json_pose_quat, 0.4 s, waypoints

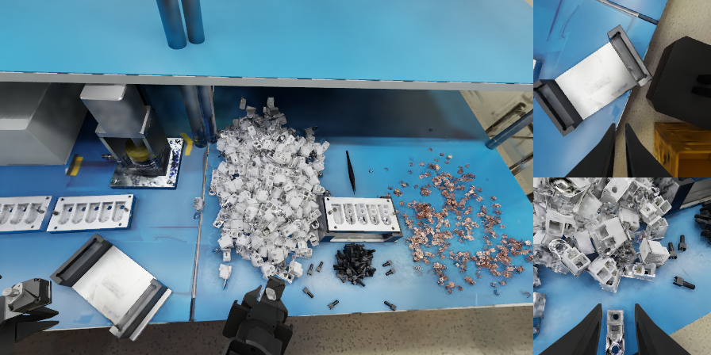R 474 -114 32, 66 -30 -69, -42 -91 0, 31. L 452 205 133, 11 -32 -94, -94 -34 0, 9. Camera 432 -68 553, 50 -10 -86, -7 -99 8
{"right": {"position": [0.474, -0.114, 0.032], "rotation": [0.081, 0.899, -0.198, 0.382], "gripper": 0.031}, "left": {"position": [0.452, 0.205, 0.133], "rotation": [0.101, 0.808, -0.564, 0.141], "gripper": 0.009}}

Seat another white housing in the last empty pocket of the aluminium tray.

{"right": {"position": [0.468, -0.109, 0.026], "rotation": [0.079, 0.902, -0.197, 0.377], "gripper": 0.005}, "left": {"rotation": [0.101, 0.808, -0.563, 0.141]}}
